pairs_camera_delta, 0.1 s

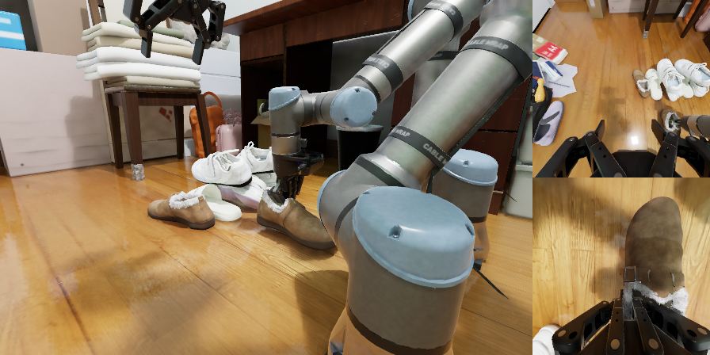R 64 87 743, 7 92 38, -63 34 -70, 13. L -156 -195 437, -35 77 53, 68 -18 71, 88. Camera 339, 0 -97 -26

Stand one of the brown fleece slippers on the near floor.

R: position x=+1 y=+15 z=+3 rotation rx=-0.5 ry=-0.7 rz=+0.6 grip=-10
